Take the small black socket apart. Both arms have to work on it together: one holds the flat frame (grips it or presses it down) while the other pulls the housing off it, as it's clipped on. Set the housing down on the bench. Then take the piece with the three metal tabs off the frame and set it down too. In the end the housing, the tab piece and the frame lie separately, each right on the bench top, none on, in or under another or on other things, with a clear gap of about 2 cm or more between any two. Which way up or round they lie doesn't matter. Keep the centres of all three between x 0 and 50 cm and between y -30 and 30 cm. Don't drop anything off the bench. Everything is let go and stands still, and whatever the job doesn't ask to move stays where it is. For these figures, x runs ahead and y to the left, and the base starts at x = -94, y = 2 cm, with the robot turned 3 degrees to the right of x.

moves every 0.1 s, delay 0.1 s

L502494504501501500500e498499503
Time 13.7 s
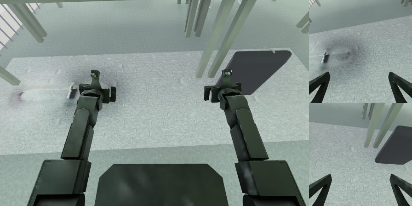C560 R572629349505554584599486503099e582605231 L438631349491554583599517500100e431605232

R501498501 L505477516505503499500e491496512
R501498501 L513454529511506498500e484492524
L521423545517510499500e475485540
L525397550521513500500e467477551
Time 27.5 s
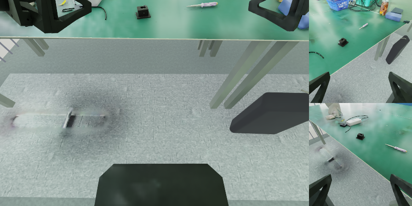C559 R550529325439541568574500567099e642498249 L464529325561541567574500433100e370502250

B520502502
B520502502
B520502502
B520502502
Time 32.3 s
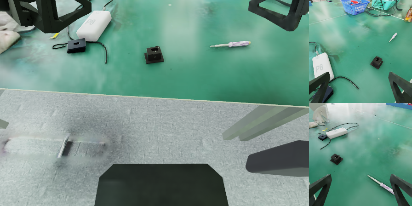C560 R549532323439541568574500567099e641501247 L462532323562541567574500432100e369505249

B520503502
B520502502
B520502502
B520502502
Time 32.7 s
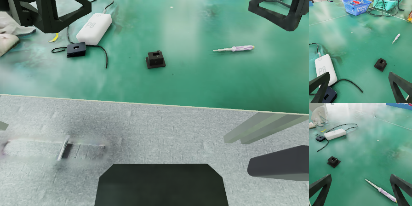C559 R548528326438541567574500568099e641498250 L462528325561541568574500433100e369501249

B520502502
B516502501
B511501501
B506501500
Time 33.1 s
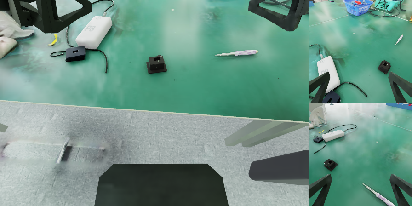C559 R550528321440541569575500566099e641497244 L464528322562541567573500432100e369501248

hold
hold
hold
R496503500499498499500 L505505500499503501500
R492506500499495499500 L509509499499506501500
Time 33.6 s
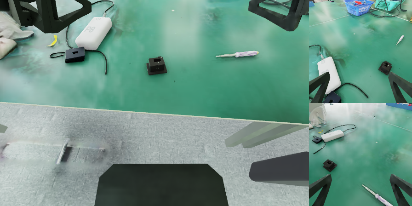C559 R550528321439541568575500567099e641497245 L464528322563541566572500431100e369501249

R482512501499489498495 L516520500498510502487
R479520504498487496495 L523529501497513503487
R487519506497492497500 L519526502496509503494
R487520505497491497500 L517524502496509503490
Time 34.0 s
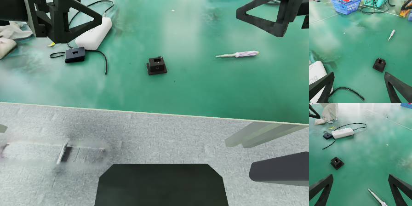C559 R542530320431543558563498577094e639496250 L470533320570543557562502422086e371501253

R482521503498488497500 L521526501498512503489
R483522505497490497500 L520528502496511503494
R482521504497489497491 L521528500496511503490
R482522505498488496491 L522528501497512503490
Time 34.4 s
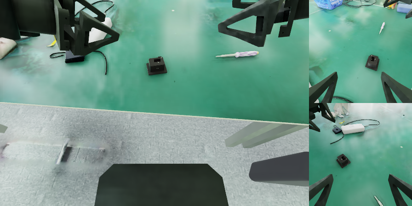C559 R536542322423546545549497587092e637502262 L479547321577546545549503413072e376508263

R484522506497491496495 L521528500496511503494
R482521505497490497500 L521528502497511503491
R481521503498487497500 L522529502497513503491
R484522506498490497500 L520529502496511504495
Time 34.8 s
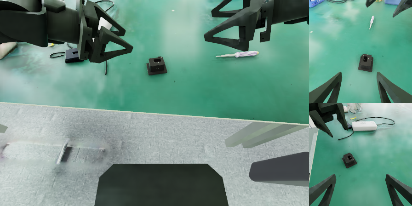C559 R528547322418549530532496595084e632501271 L487555320581550529533502406056e381510272

R481524505498488496491 L519528504497509503500
R477526504497485495491 L518528504498510503500
R473529506497484495491 L514525503497507503500
R476526506498486496500 L508515504498503502500
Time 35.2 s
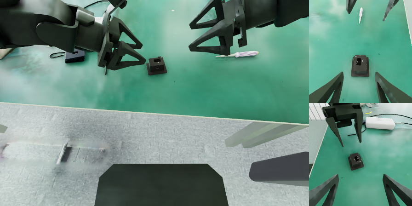C559 R519554322416554511511497599074e624502282 L495564320583554516518501402054e388512282

R486522507498492497500 L502508503
R490520506498493497500 L501507502
R491518502498493497500 L502507499
R491518503499494497500 L502507499
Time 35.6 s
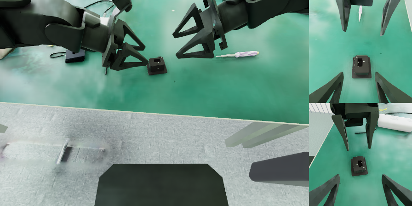C559 R512560323418557497495498600071e614503292 L495565321583555515517501401054e390513284

R492515501499495498500 L502506499
R494514502498496499500 L502506499
R496512501498497499500 L502505499
R497513502499498498500 L501503500
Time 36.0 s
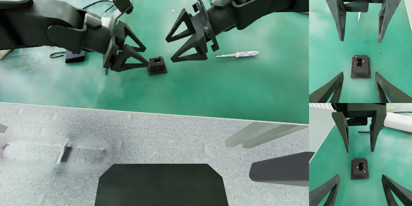C559 R510563323419558491488499599071e610504295 L496567320582555514516500401054e390513285

R497513500499497498500
R495514499498496498500
R496513499499497498500
R498510501
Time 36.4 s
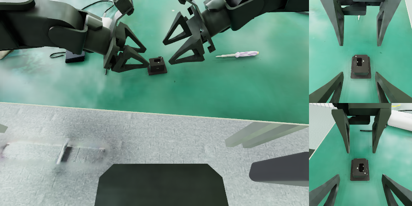C559 R508565322420559487483499599071e607505297 L496567321582555514516500401054e390513285

R501508500
R501507500
R501507499
R501507499
R501506500
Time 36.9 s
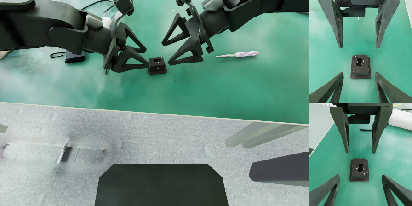C559 R508566322421559487483500599071e607505298 L496567321582555514516500401054e390513285

R500504500
hold
hold
hold
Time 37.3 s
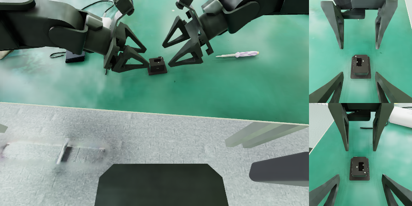C559 R508567322421560486483500599071e606506298 L496567321582555514516500401054e390513285

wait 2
R498501500 L502501500
R497502499 L503502501
R496504499 L505504500
R495505498 L505505501
R495505498 L504505500
R495504497 L505504501
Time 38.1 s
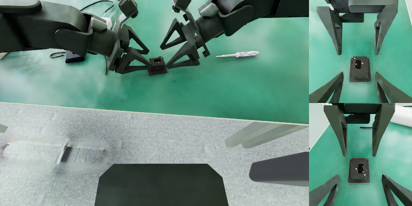C559 R506569322421560487483500599071e605507299 L498569320582555513516500401054e392514287

R495504497 L505504502
R495504497 L505504501
R495505497 L504505501
R495505497 L504505501
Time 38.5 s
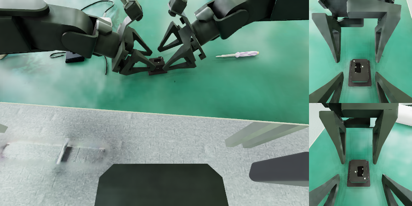C559 R505570322421560487484500599071e604508300 L500570321582555513516500401054e393515288

R496504497 L504504501
R498504497 L505504501
R499505498 L505504502
R500505498 L505504501
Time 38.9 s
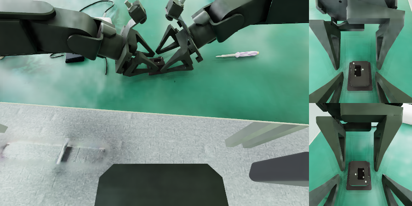C559 R504572322421560487483500599071e603509301 L502571321582555513516500401054e395516290

R499506498 L503503501
R499506499 L502503501
R500507499 L501502501
R501507500
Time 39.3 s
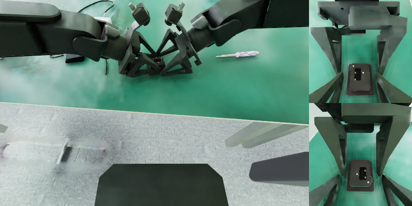C559 R503574321421560486483500598071e603510301 L503572321582555513516500401054e396517291

R501507501
R500507502
R500508501
R500500500500500500500
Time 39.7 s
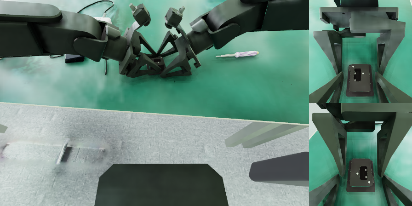C559 R503575321420558486482500598071e603512301 L503573321582555513516500401054e396517291

hold
R500499500
R501498500
R501498500
R501497501
R501496501
R501496501
R501496501501500500489 L500500500500500500494
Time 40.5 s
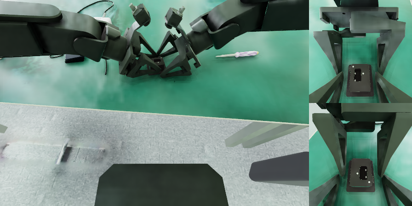C559 R503575321420558486482500598071e603512301 L503573321582555513516500401054e396517291

R501496501501500500489 L500500500500500500494
R501496503500501500482 L500499500500500500489
R501496503500501500488 L500499500500500500492
R501498503501500500480 L500499500500500500482
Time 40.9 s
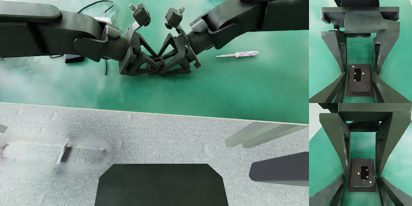C559 R503576321420559485482500598051e603512301 L503573321582555513516500401041e396517291

R501498502501500501487 L500499500500500500487
R500498502500501501486 L500499500500500500483
R501499501500500500487 L500499501500500500485
R500499501500500500487 L500499501500500500486
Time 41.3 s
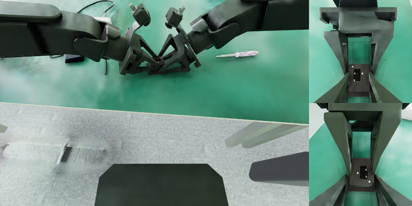C559 R503575321420559486482500598045e603512301 L503573321583555513516500401029e396517291

R500500502 L500499501500500500486
R500501502 L500498501
L500497501
L500495500
L500492500
L500490500
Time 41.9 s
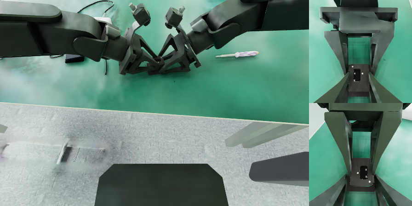C559 R503575321420558485482500598045e603512301 L503572321582555513516498401029e396517291

L500488500
R501501501 L500486501
R502501501 L500484501
R502502501 L501482501503500499490
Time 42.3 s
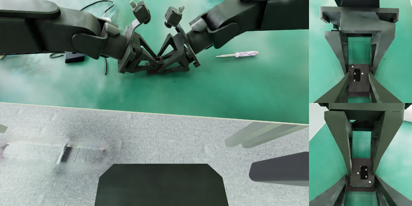C559 R503575321420558485482500598045e602512301 L503572321581557512517497401029e396516291

R502503500 L501484500503501498490
R502503500 L502482499503501498490
R502503500 L502480499502501498490
L502483498
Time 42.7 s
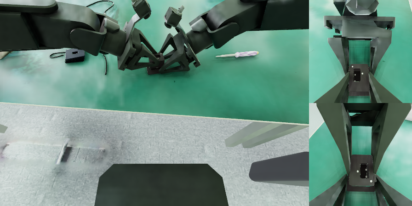C559 R503575321420559486482500598045e602512301 L503569322582556513517498401029e396514291

L501490498
L501492497
L501493498
L501493498
L501492498
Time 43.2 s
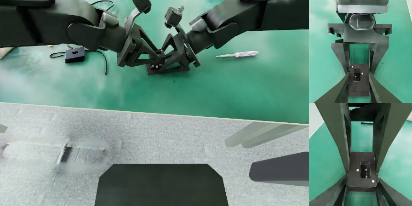C559 R503576321420558486482500598045e602512301 L503567322582556513516498401029e396513291

L500493498
L501494498
L500498499
L499499499
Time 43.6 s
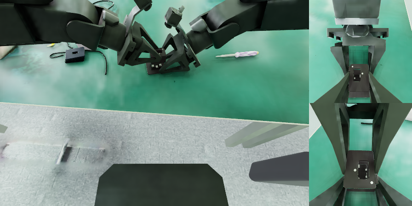C559 R503576321420558486482500598045e603512301 L504565321582555512516499401029e396513291

hold
hold
L498499502
L499500501
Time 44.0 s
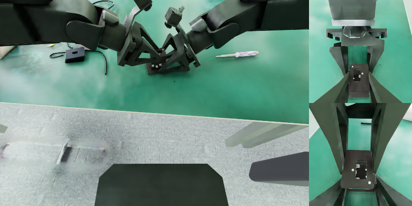C559 R503576321420558486482500598045e603512301 L504565321582555512515499401029e396513291

L499500501
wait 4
R501500500500500500509 L499500506
L498500512
R500500500500500500514 L495500528
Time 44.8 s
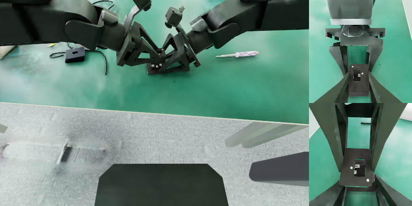C559 R503575322420558486483500598045e603512301 L503565321583555511514499401029e396513290

R499499500500500500510 L494500540
R499499499500499500506 L496500534501497500490
R499499497 L501503530
R499499497 L503505525
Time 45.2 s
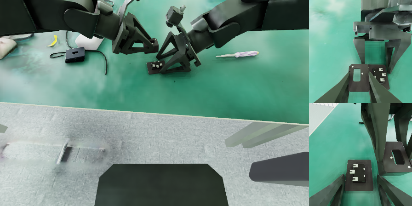C559 R504575322420558487483500599054e603512301 L499566332582556513517499401029e397512291

R498499498 L502507526
R498497498 L501512521
R498496498 L502514514
R499496498 L504517511
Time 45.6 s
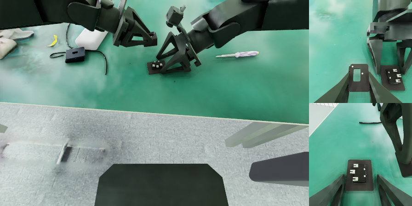C559 R504575322420558487483500599054e603512301 L498566340582555514517501401029e399513293

R499496498 L504517508
R498496498 L504514504
R498494498 L504513502
R498492498 L505514501
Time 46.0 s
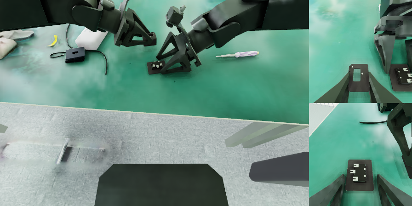C559 R504576322420559486483500599054e603512301 L498569343582555515517501402029e401514295

R498491498 L505516501
R498490499 L506515501
R498488501 L506514500
R498487502 L506512499
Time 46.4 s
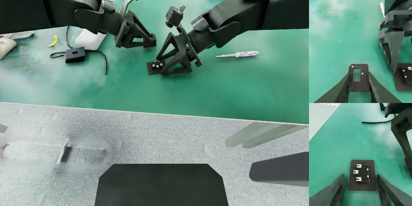C559 R504575321421559485482501598054e603511301 L498571344583554515517501402029e401515295

R498489503 L506511498
R498491502 L505510497
R498492502 L505510497
R498492502 L504508497
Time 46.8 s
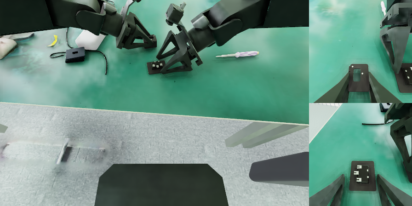C559 R504574321421559485482501598054e603510301 L499572344583555514517500401029e402516296

R498492503 L502504499
R498493502
R498495501
R499497501
